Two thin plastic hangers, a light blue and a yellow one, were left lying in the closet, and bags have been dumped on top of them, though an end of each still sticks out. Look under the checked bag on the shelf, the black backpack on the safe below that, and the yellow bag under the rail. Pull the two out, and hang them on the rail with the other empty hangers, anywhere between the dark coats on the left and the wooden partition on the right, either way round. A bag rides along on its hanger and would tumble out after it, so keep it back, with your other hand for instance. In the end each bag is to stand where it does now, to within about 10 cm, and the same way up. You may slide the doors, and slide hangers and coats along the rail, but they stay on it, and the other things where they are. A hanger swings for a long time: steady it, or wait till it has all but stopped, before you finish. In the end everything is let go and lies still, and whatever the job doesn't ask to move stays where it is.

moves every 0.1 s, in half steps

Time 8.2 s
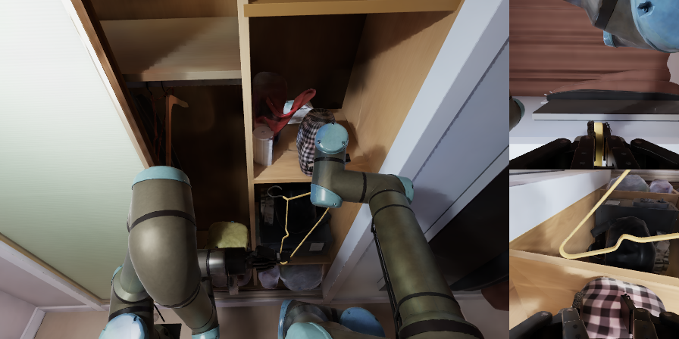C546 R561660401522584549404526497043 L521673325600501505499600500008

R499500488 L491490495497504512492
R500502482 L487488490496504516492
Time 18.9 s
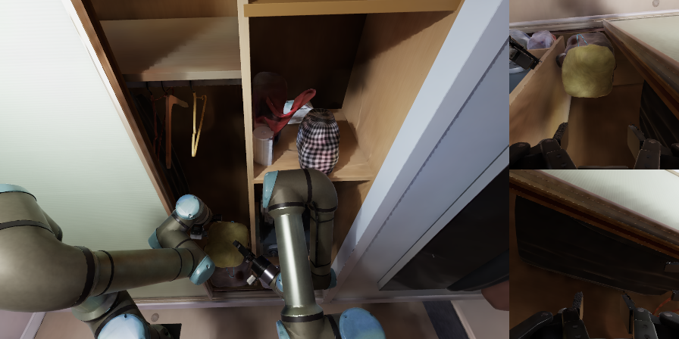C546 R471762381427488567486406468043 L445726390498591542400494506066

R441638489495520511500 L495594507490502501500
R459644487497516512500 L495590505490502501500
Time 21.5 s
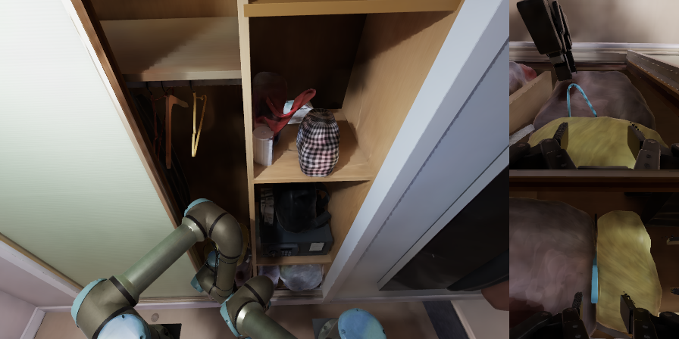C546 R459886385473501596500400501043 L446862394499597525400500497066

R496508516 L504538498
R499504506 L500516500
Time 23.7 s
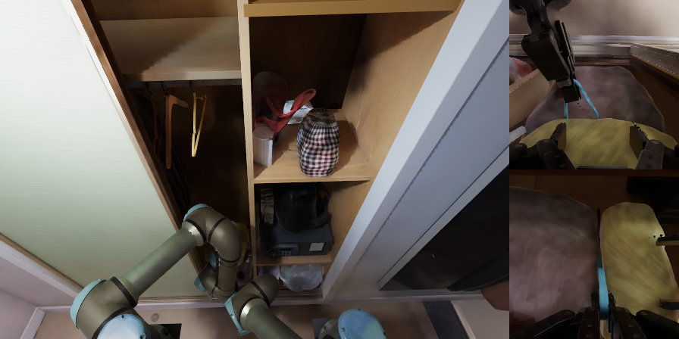C546 R457888397473500596500400500009 L447871399499596527400499497070

R500500498500500500490
R500500498500500500491
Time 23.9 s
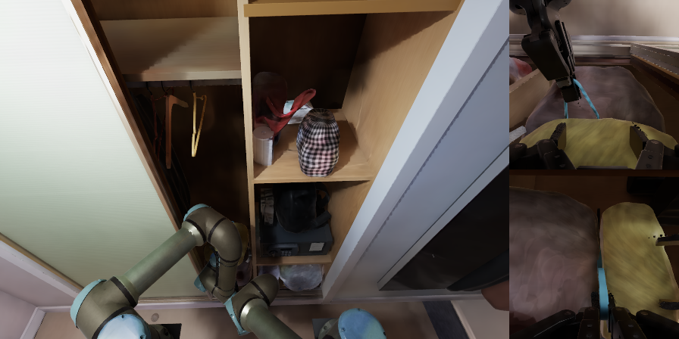C546 R457888396473500596500400500009 L447871399499596527400499497070

R503500494500500500491
R505500491
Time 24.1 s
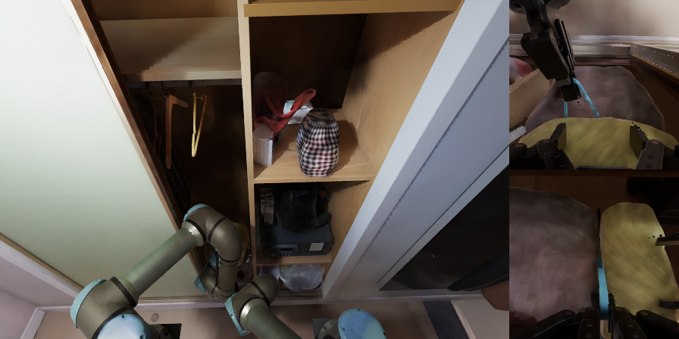C546 R457888396473500596500400500009 L447871399499596527400499497070

R515500474
R521498462
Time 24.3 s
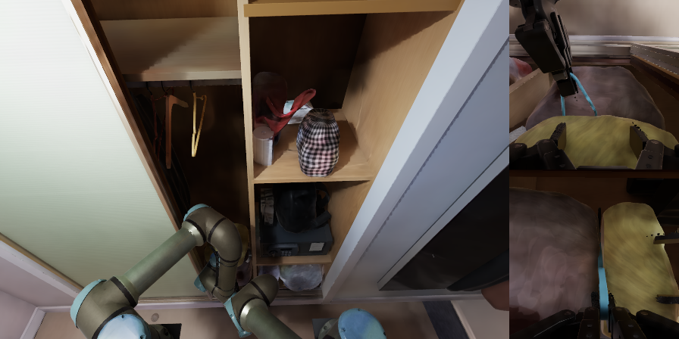C546 R458888394473500596500400500009 L447871399499596527400499497070

R533498443
R538498434
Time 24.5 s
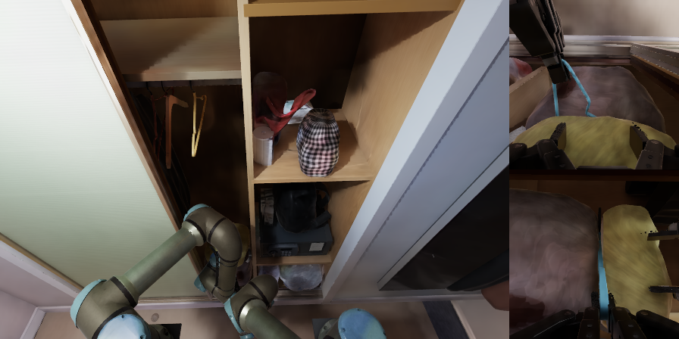C546 R462888388473500596500400500009 L447871399499596527400499497070

R543498425
R541498422
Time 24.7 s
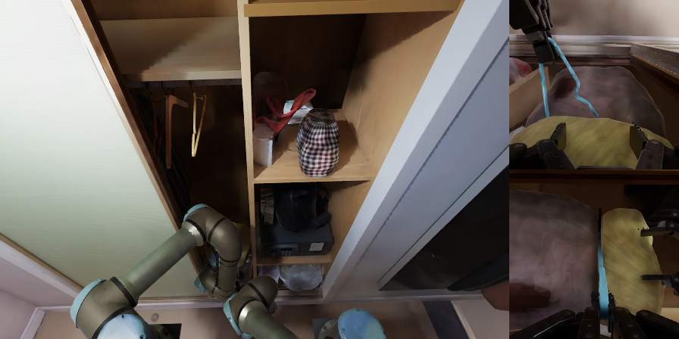C546 R466888381473500596500400500009 L447871399499596527400499497070

R542498420
R542498420500496500491
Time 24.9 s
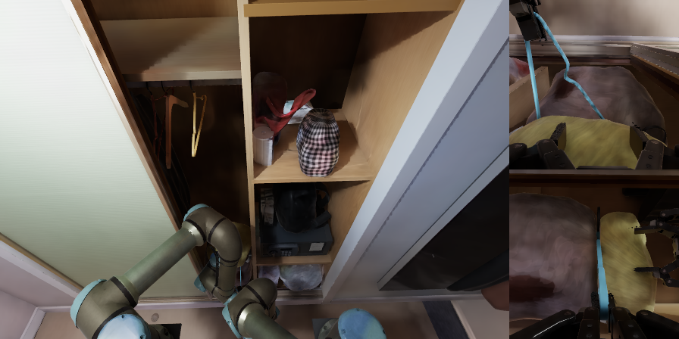C546 R470887373472500596500400500009 L447871399499596527400499497070

R544500419500494500491
R542502418500492500491
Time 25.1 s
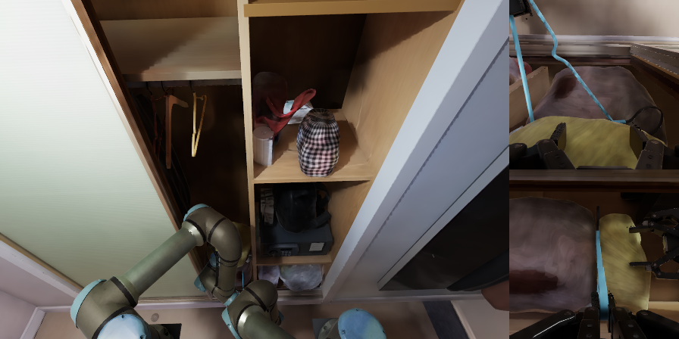C546 R474887366470500595500400500009 L447871399499596527400499497070

R540502416500490500491
R540502414500490500491
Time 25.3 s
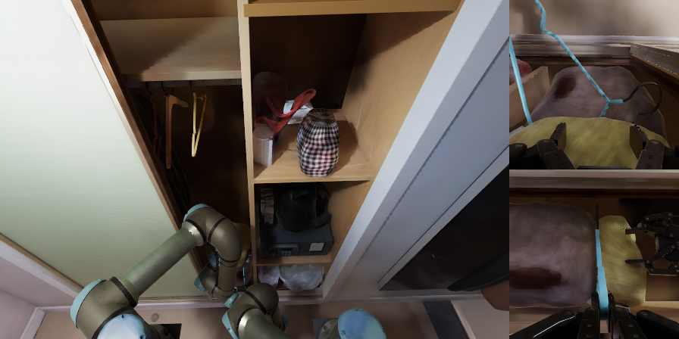C546 R478887358467500595500400500009 L447871399499596527400499497070

R536502414500490500491
R534502413500492500491
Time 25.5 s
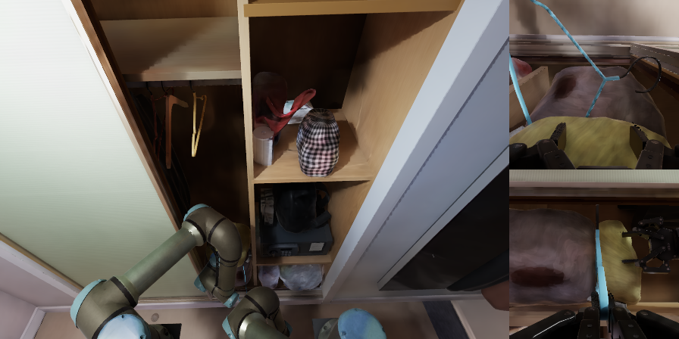C546 R480887352465500594500400500009 L447871399499596527400499497070

R532502413500492500491
R531500411500492500491
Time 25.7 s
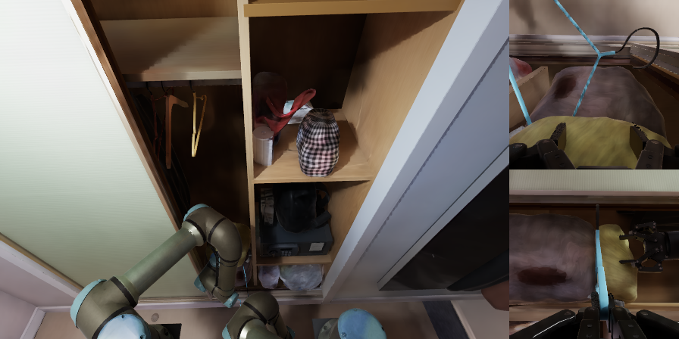C546 R484888342462499593500400500009 L447871399499596527400499497070

R527500411498494500491
R525500410498494500491
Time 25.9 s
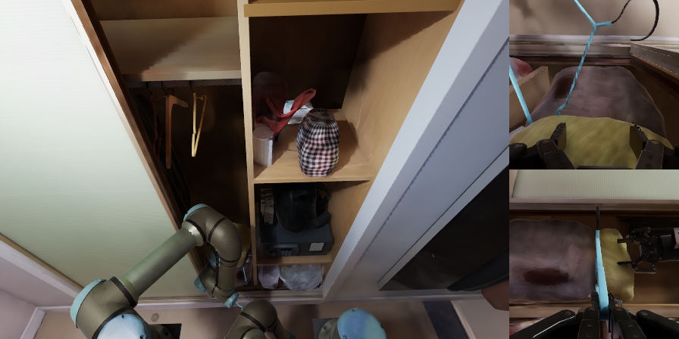C546 R487888334460500592500400500009 L447871399499596527400499497070

R523500410
R523500412500494500491
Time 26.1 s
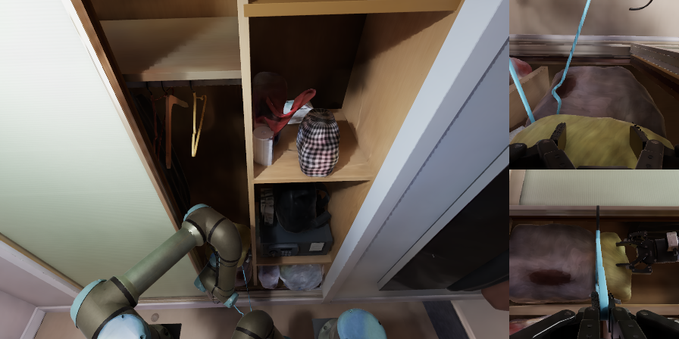C546 R489888326459500591500400500009 L447871399499596527400499497070

R525500410
R523500412500494500491
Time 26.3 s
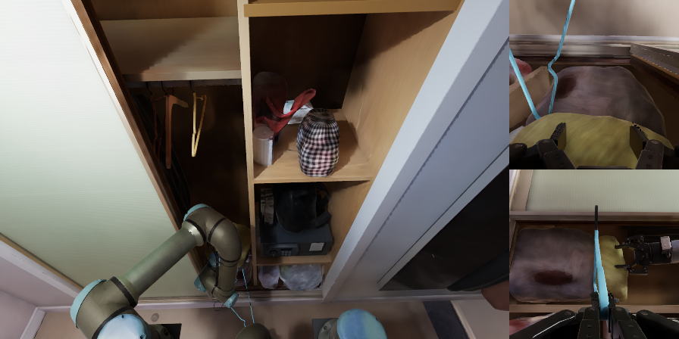C546 R491888317458500591500400500009 L447871399499596527400499497070

R522500420
R516498429500494500491
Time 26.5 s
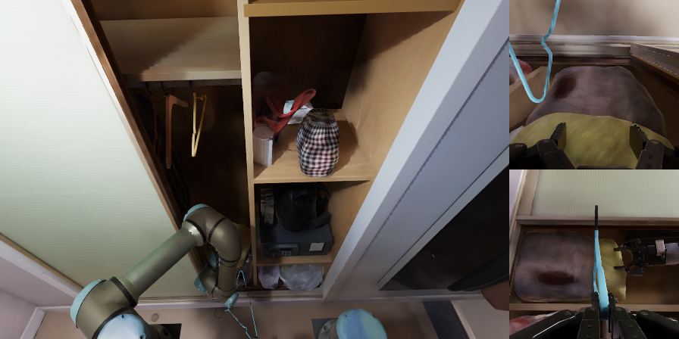C546 R494888310456500590499400500009 L447871399499596527400499497070

R510498451
R504498466
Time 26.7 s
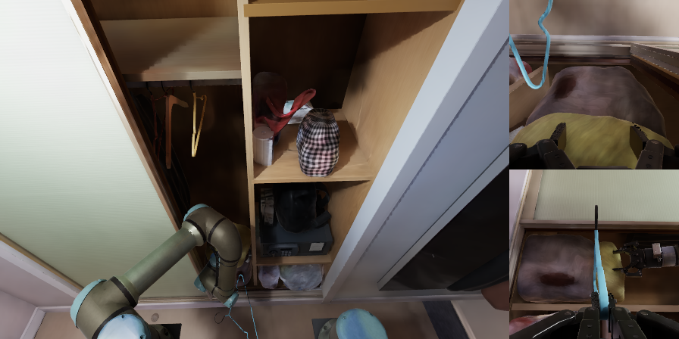C546 R495888306455501589499400500009 L447871399499596527400499497070

R500500486
R497500494
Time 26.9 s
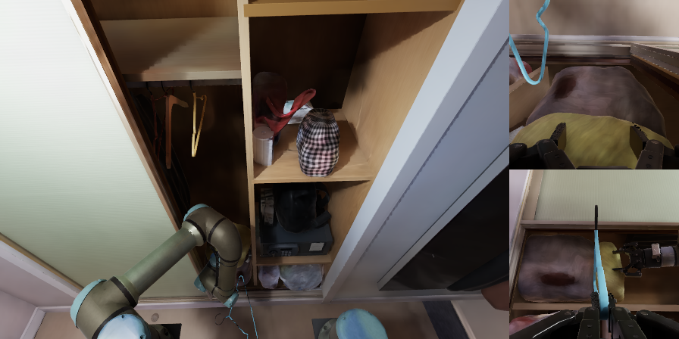C546 R495888304455501589499400500009 L447871399499596527400499497070

R496500500
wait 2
R494498499499498506491 L497500494
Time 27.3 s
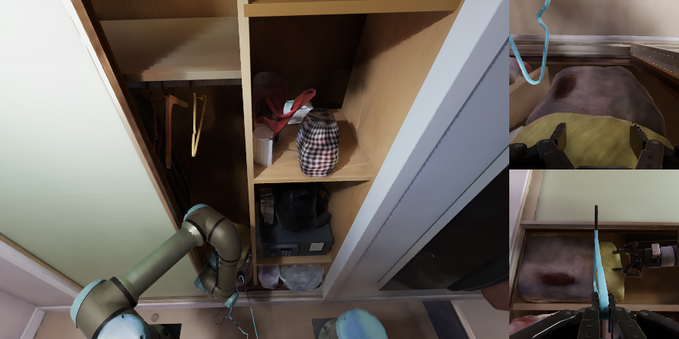C546 R495888304455500589500400500009 L447871399499596527400499497070

R492498499499498512491 L493502487
R486494496499496528491 L484502468
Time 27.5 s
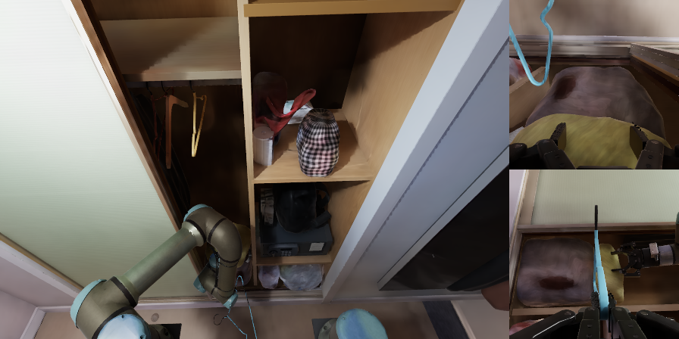C546 R494887304454498589505400501009 L446871398499596528400500497070

R487492494497494538491 L477504455502500500500
R483480490495492556491 L465504435504500498500
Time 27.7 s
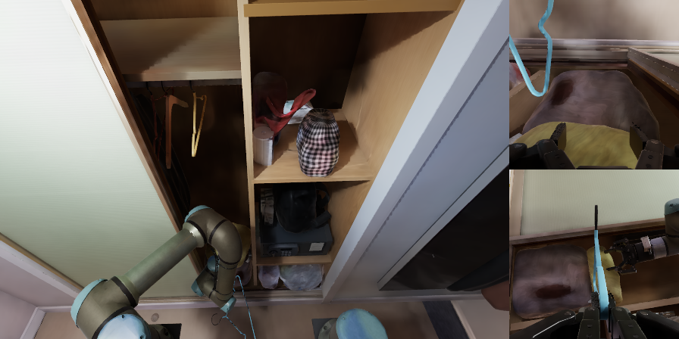C546 R492886303453493588519402502009 L444871394499596528400500497070

R483472488494492564491 L459506425504502498500
R488460486491494573491 L452510414504502497500
